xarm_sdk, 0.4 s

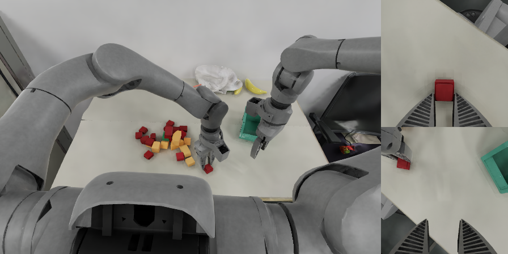R 412 -295 161, 0 0 -100, 70 -71 0, 51. L 430 -109 23, 0 -2 -100, -59 81 -1, 30. Camera -86 -37 821, 67 0 -74, 4 -100 3
right.set_servo_cartesian([411.8, -295.3, 161.4, -179.9, 0.1, 44.7])
right.set_gripper_position(360)
left.set_servo_cartesian([429.9, -109.3, 22.8, -179.2, -0.4, -144.2])
left.set_gripper_position(215)

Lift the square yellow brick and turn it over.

right.set_servo_cartesian([411.7, -295.3, 161.6, -180.0, 0.1, 44.7])
right.set_gripper_position(365)
left.set_servo_cartesian([428.8, -105.3, 25.9, -179.4, -0.4, -144.0])
left.set_gripper_position(367)
